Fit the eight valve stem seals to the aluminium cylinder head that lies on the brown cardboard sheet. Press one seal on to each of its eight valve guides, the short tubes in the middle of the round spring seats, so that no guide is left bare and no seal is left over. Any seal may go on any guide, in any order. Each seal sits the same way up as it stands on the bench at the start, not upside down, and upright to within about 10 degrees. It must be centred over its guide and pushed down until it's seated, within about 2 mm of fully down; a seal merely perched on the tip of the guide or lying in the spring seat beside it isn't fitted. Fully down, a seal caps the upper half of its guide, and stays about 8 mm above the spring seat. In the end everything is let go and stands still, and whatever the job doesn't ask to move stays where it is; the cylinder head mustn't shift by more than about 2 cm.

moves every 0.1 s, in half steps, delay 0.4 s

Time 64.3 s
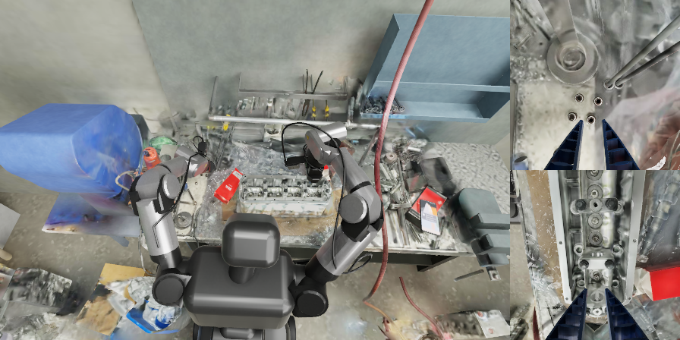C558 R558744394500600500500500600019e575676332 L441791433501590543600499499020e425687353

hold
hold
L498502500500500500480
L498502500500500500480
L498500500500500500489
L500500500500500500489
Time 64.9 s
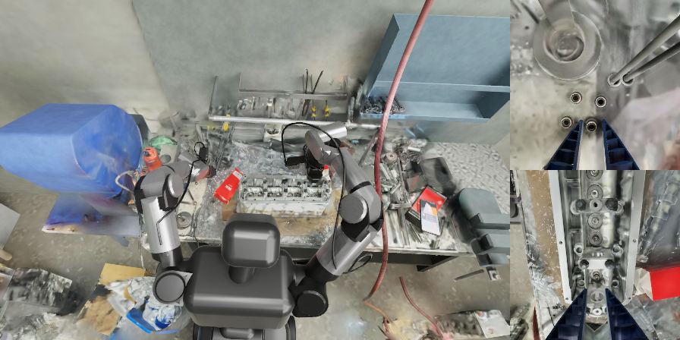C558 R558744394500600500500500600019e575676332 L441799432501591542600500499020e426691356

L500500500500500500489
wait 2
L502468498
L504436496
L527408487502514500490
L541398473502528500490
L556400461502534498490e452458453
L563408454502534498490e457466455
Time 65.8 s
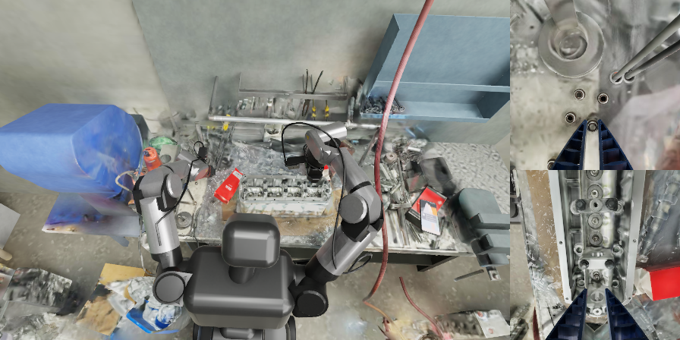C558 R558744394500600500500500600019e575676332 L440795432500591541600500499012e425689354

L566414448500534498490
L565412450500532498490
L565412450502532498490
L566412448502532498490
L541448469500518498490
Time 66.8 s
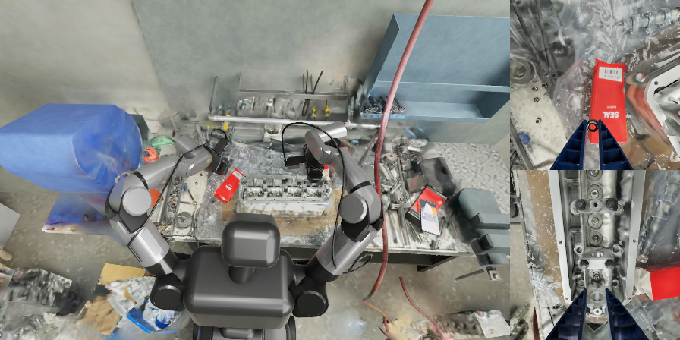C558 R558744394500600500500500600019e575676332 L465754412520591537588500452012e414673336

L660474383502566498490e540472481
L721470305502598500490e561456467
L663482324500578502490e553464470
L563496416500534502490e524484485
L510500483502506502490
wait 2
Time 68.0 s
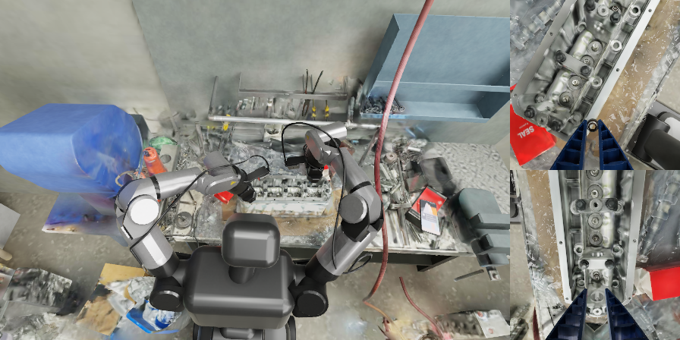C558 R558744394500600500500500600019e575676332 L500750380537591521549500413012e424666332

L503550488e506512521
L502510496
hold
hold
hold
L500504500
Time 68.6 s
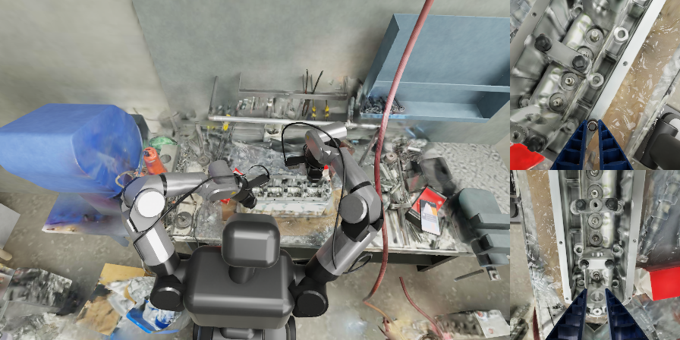C558 R558744394500600500500500600019e575676332 L500763380536591521549501413012e425669336

L502506500
L500506500
L498508500
L500508500
L500508498e493510511
L498508498e491510511
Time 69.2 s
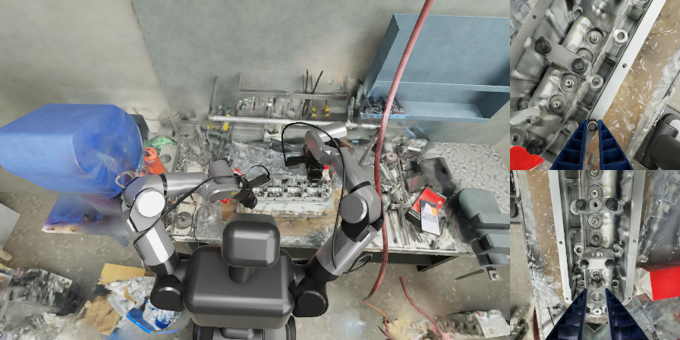C558 R558744394500600500500500600019e575676332 L501763380537591521549501413012e425670337

L500506496
L500504498
L500504498
L500500500
hold
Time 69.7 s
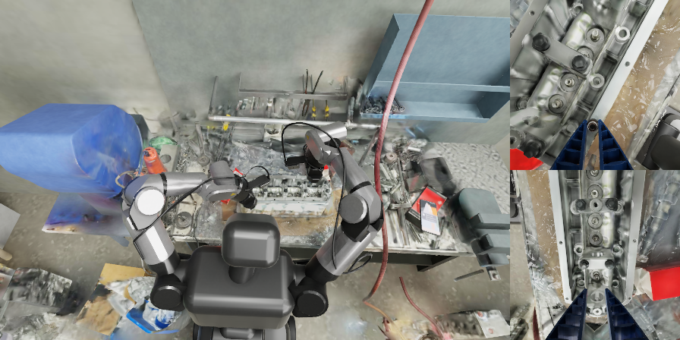C558 R558744394500600500500500600019e575676332 L501764380536591521549501413012e424671338

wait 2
L500500500500500500514
L500500500500500500509
L500500500500500500505
L500498500
L500490500
L500482500
L502450502502492500500
L502422502502486500500
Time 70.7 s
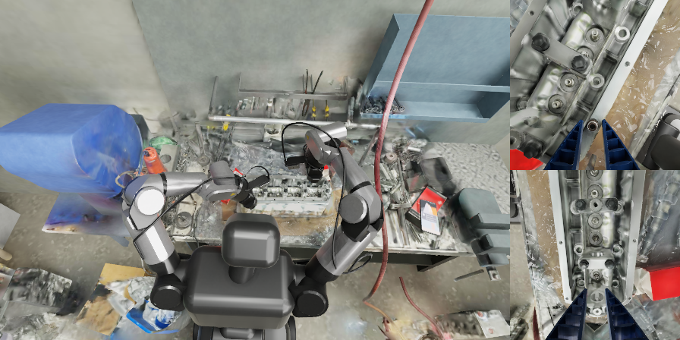C558 R558744394500600500500500600019e575676332 L500764380536591521549501413020e424671338

L487400510502478498500e476484469
L466394518502470498500e470486465
L452404524504468498500
L444418525502468500500
L466456516502482500500
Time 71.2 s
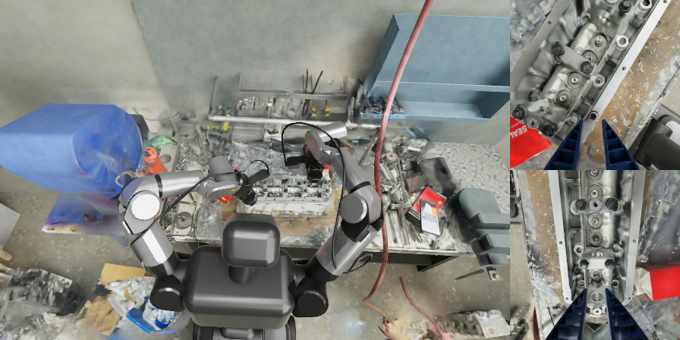C558 R558744394500600500500500600019e575676332 L499753380534591523556501417020e423668334

L493484507
hold
hold
hold
hold
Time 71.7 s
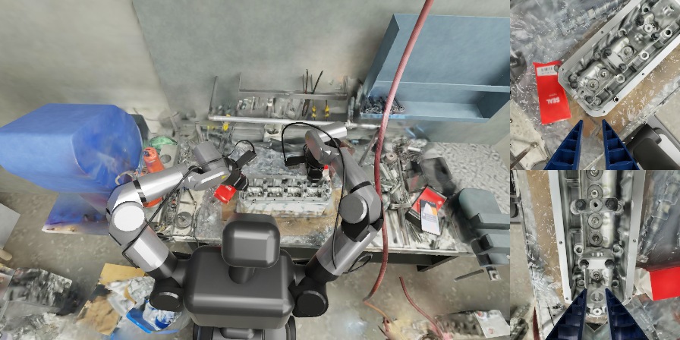C558 R558744394500600500500500600019e575676332 L489735385528591531573501432020e417666327

L494512519498492498500e505504509
L476546567491470493500e514514531
L438598626487444491500e523528558
L388644662487424493500e527544577
L340674665490416499500e528560585
L305682645495420509500e524570584
L299664610502432514500e520572572
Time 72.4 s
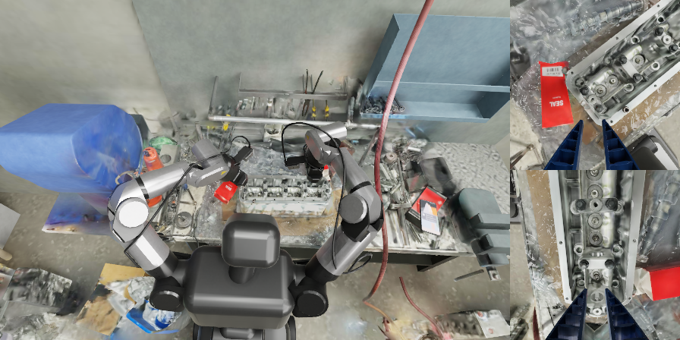C558 R558744394500600500500500600019e575676332 L486741394527590533583496444020e418668331

L329626572504452516500e514560553
L390576537503472512500e508540531
L457530513502490504500e503516512
L492506503
hold
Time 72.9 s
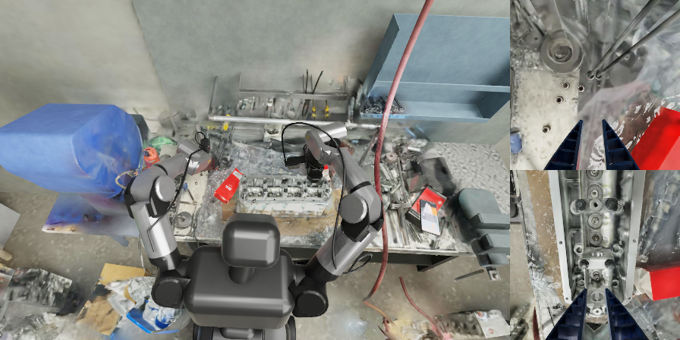C558 R558744394500600500500500600019e575676332 L444781431500591541600497508020e424682349

hold
hold
R484502502e496500502
R442508503502500504500e483496508
R385516501505498506500e467494514
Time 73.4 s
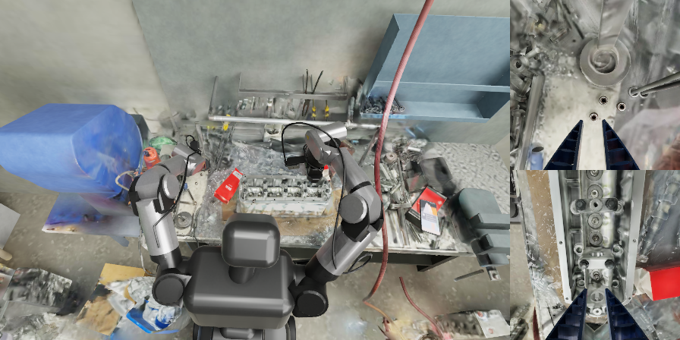C558 R558744394500600500500500600019e575676332 L434788434494591541599500516020e425686353

R344524488505496507500e454492519
R321532466501494510500e448492520
R325536446497496510500e446496520
R341536434495496511500e450498518
R378530436495496509500e461498513
R426520454496498504500e475500507
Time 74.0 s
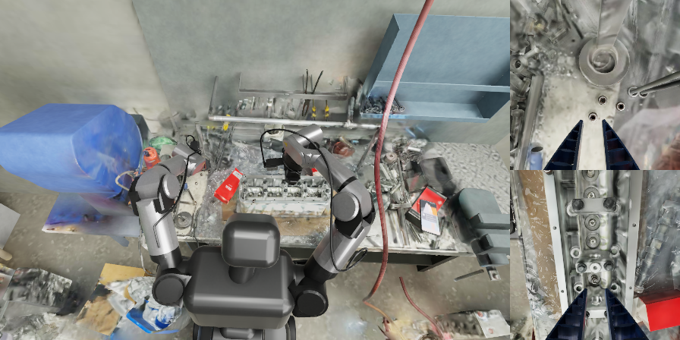C558 R533747393495600504501496600019e568675335 L434788434494591541599500516020e425686353

R471508479e490500503
R495502494
hold
hold
hold
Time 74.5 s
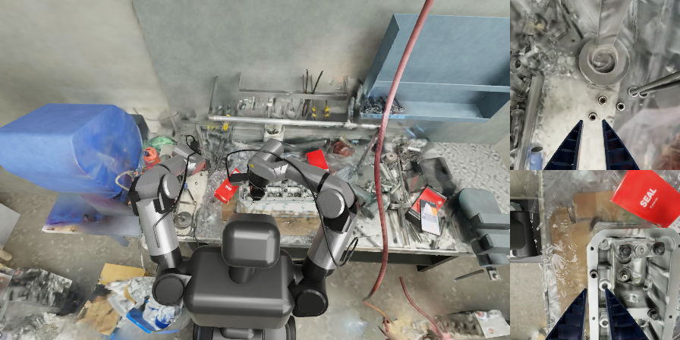C558 R502754380488599501500499600019e558674338 L434788434494591542599500516020e425686353

R498524500e501510510
R494564501e503524524
R494572497e501526526
R497540492e498514514
R498510496
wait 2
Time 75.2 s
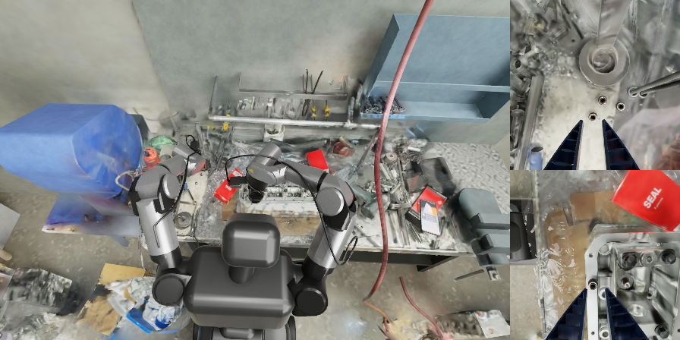C558 R501762380488599502501498600019e559676340 L434788434494591542599500516020e425686353

hold
R500500500500500500480
R500500500500500500480
R500500500500500500490
R500500500500500500489
R500500500500500500489
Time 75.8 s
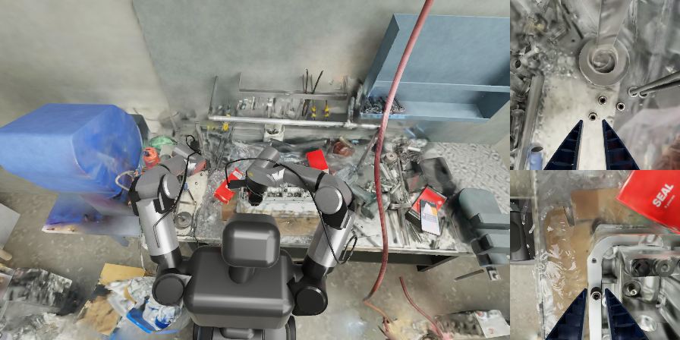C558 R501765380488599501500499600015e558678342 L434788434494591542599500516020e425686353

hold
hold
R500450500
R500402500
R493424507
R496476504
R502498500
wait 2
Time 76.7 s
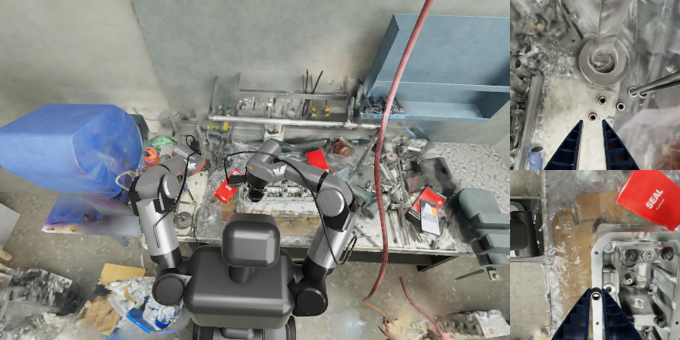C558 R501754380488599500500500600011e558675340 L434788434494591542599500516020e425686353

R515498510e508502501
R558494536e530508499
R612494560e554512494
R651498567e569518488
R663504554e573520484
R645508534e562518483
R596508515e541512487
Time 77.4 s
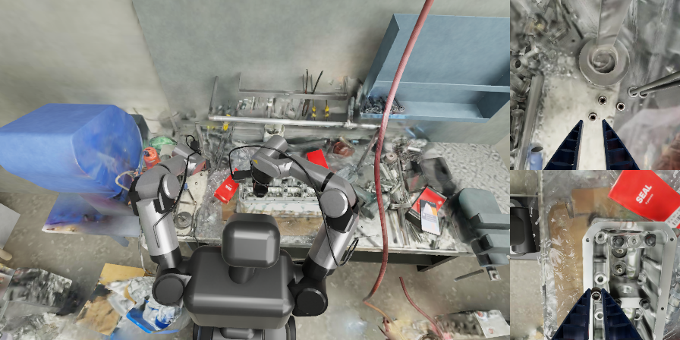C558 R509751384488599501498499600011e562676339 L434788434494591542599500516020e425686353

R539504506e516506496
R508502501
hold
hold
hold
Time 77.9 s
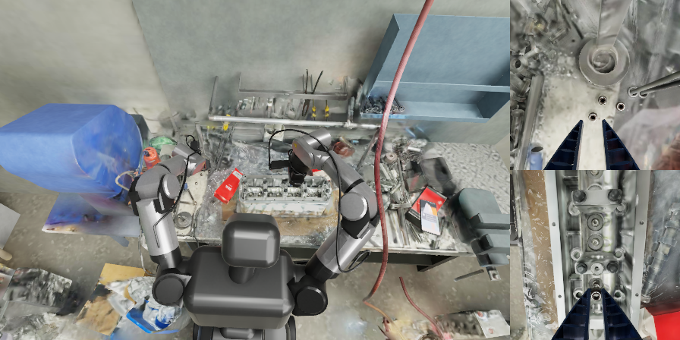C558 R540752394488599501500499600012e576680335 L434788434494591542599500516020e425686353

R502528504e505512507
R503590506e516534520
R502636498e523550528
R498616486e521544522
R496554486e509522511
R498510496
hold
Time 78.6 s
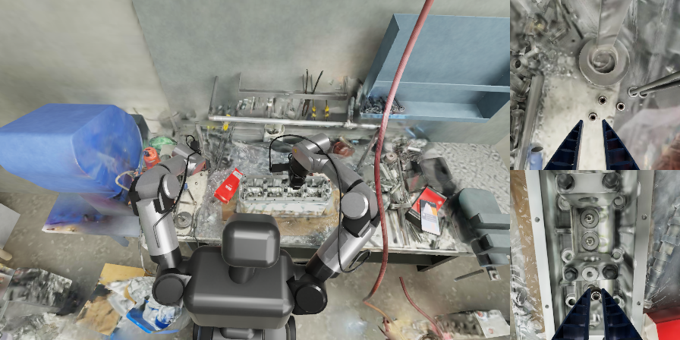C558 R541764396488599502500498600012e578683337 L434788434494591542599500516020e425686353

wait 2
R500502500
R500506500
R500508500
R500510498
R500510498
R502512498
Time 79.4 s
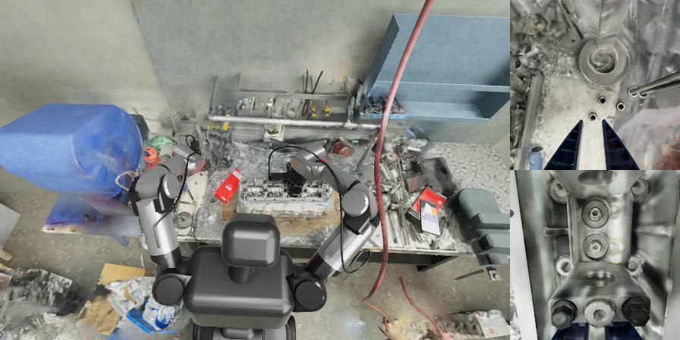C558 R541774394488599501500499600012e580688339 L434788434494591542599500516020e425686353

R502512500
R502512498
R500506498
R500504498
R500504498
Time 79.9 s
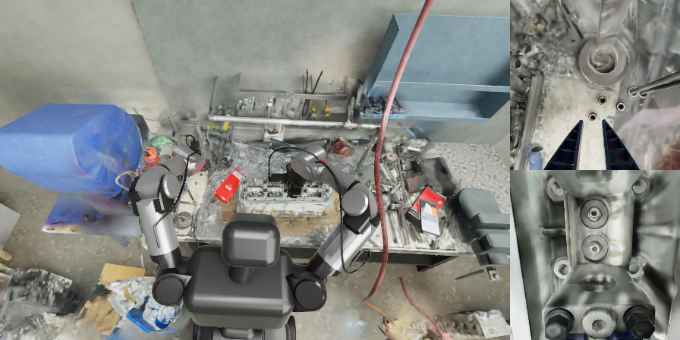C558 R541776394488599501500499600012e581689340 L434788434494591542599500516020e425686353

R500504498
R500504498
R500504498
R500504498
R500504498
R500502498498500500514
R500500498498500500510
R500498498500500500506
R502498498500498500505
R502490498
R500484498
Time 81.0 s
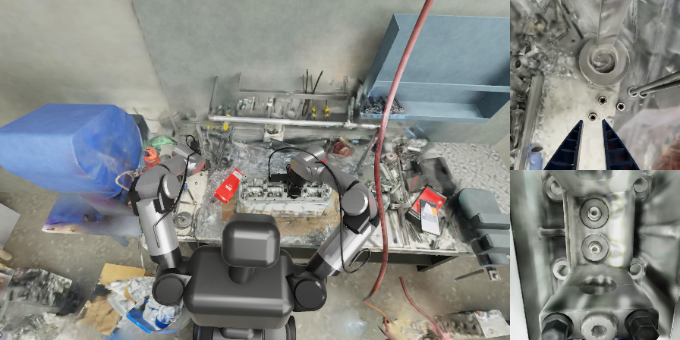C558 R541777394487599501500499600014e580689340 L434788434494591542599500516020e425686353

R504448500
R506416499
R517394506
R531390506
R545402507
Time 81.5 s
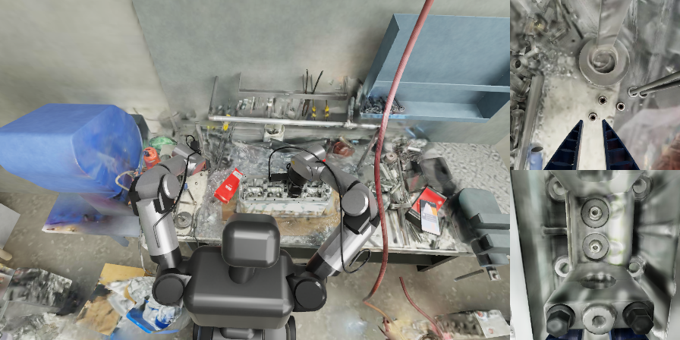C558 R541774394488599500500500600020e581688339 L434788434494591542599500516020e425686353

R551416504e495470476
R567420502e479456472
R583414505
R553444506502504498500
R525474505504506496500
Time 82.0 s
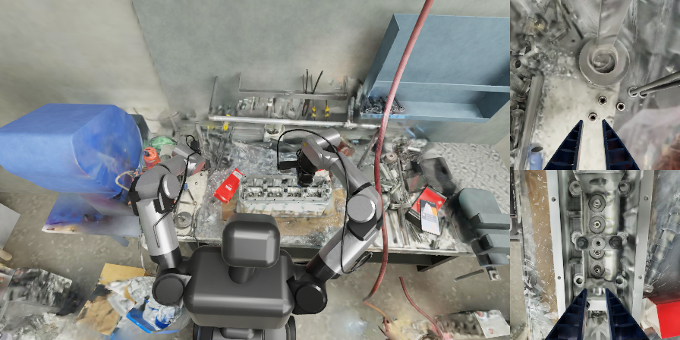C558 R549751394488599499499500600020e580682334 L434788434494591542599500516020e425686353

R504494500
hold
hold
hold
L498522500e505512509
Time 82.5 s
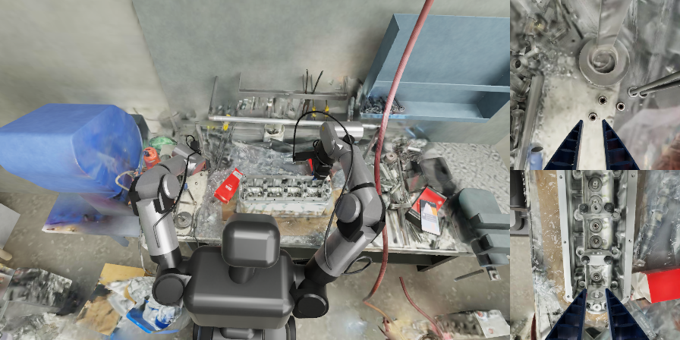C558 R561738394488599500500500600020e573673330 L434788434494591542599500516020e425687353

L498564500e511532523
L497580494e509540525
L495548493e504524516
L500512496
hold
hold
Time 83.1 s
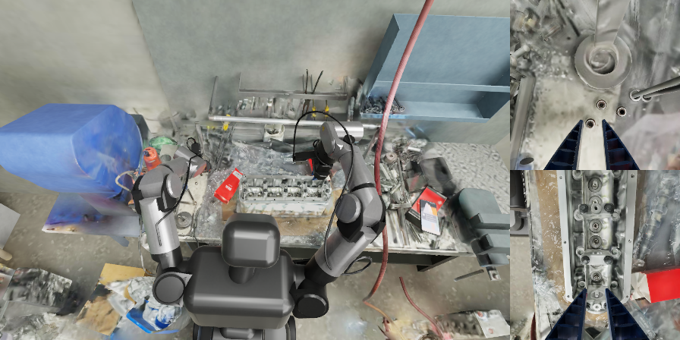C558 R560738394487599500500500600020e573673330 L434795434494590542599499516020e426689355

hold
hold
L500502500500500500480
L500502500500500500480
L500502498498500500489
L500500500498500500489
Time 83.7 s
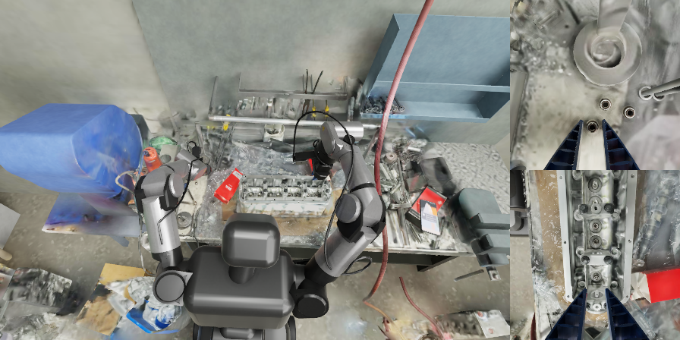C558 R560738394487599500500500600020e573673330 L434798434494591542599500516020e427692357

L500502500500500500489
hold
hold
L502468496
L504436496
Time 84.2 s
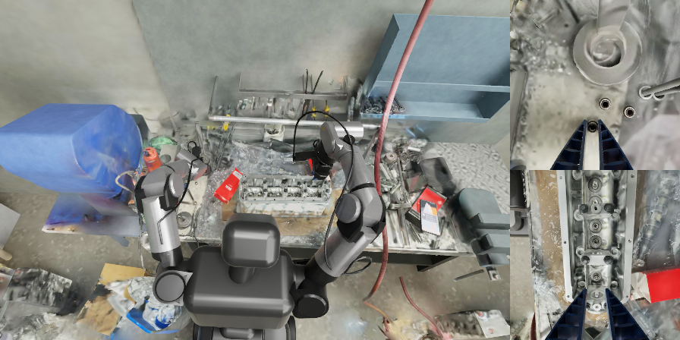C558 R560738394487599500500500600020e573673330 L434799434494591541599500516012e427692356

L525406489502514500490
L542398477502528498490
L558400465502532498490e456452449
L566408458502532498490
L571412454502534498490
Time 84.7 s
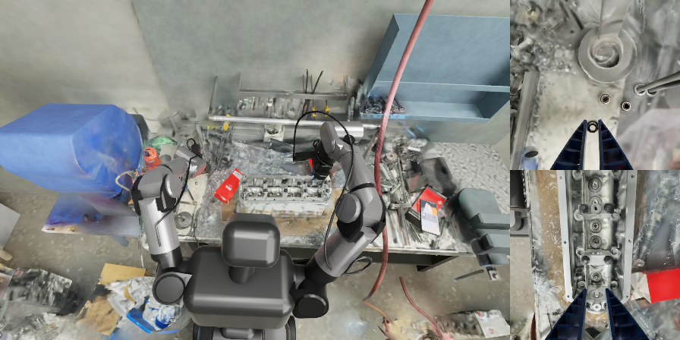C558 R560738394487599500500500600020e573673330 L434791432493591541599501514012e425687353

L567410454504532498490
L541446475502518498490
L515482494
hold
hold
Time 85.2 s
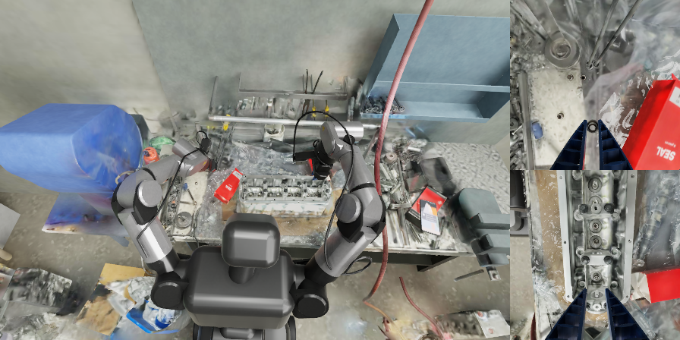C558 R560738394487599500500500600020e573673330 L449767421506591541599501484012e417677342

hold
L529490491502508498490e504496496
L596466457500534496490e513484486
L669438408500564496490e525472475
L702424366502580496490e532464466
L687430340502584500490e534464462
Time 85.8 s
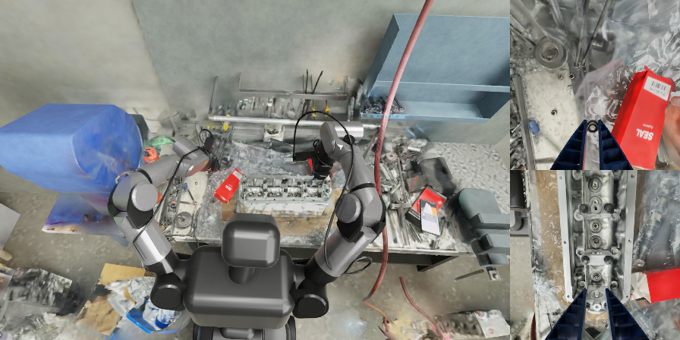C558 R560738394487599500500500600020e573673330 L453763419509591541598500479012e416674339

L641446347504574502490e528470465
L582468394504548502490e517480474
L529486456502518502490e509492489
L505496491
L502500498
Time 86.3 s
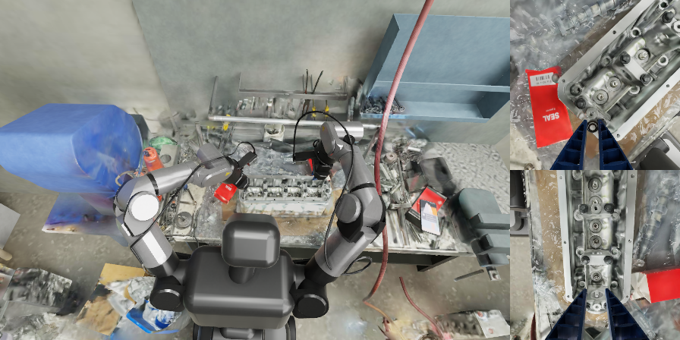C558 R560738394487599500500500600020e573673330 L494748389532591528568499426012e422668333

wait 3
L500522504e503504510
L499570508500498502490e507514525
L496606498e511522539
L497592488496502500490e508520533
L497542490e502510516
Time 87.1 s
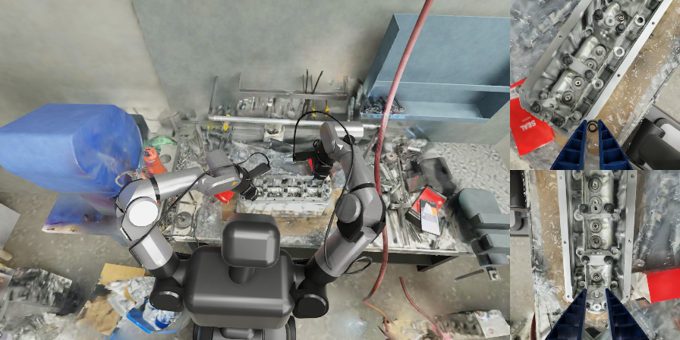C558 R560738394487599500500500600020e573673330 L501746380535590524556500417012e424666330

L498510498
hold
hold
hold
L498504500
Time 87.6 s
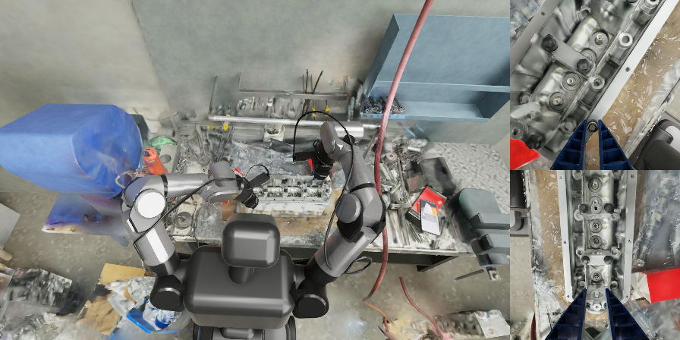C558 R560738394487599500500500600020e573673330 L501762380535591524556500417012e426669336

L498508500
L496510500
L498510500
L498508500
L498506500
L500506500
L500506500e493510511
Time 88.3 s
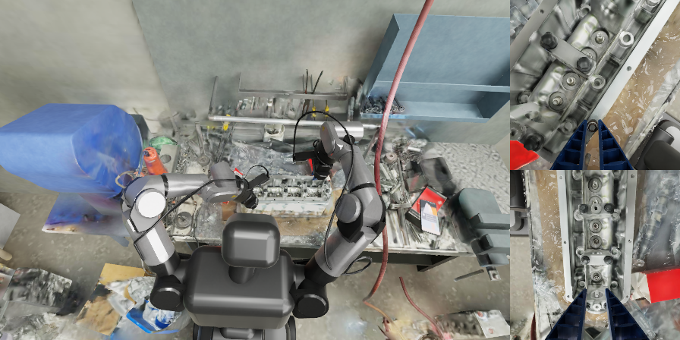C558 R560738394487599500500500600020e573673330 L501763380535591524556500417012e426669336

L498506500e489512513
L500500500
hold
hold
hold
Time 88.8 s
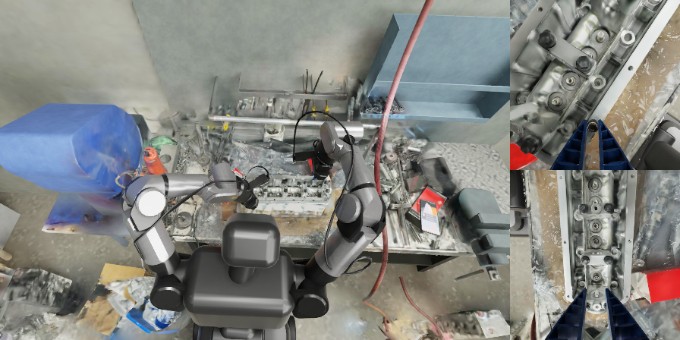C558 R560738394487599500500500600020e573673330 L501764380535591524556500417012e426670337

L500500500500500500514
L500500500500500500509
L500500500500500500505
L500498500
L500490500
L500482500
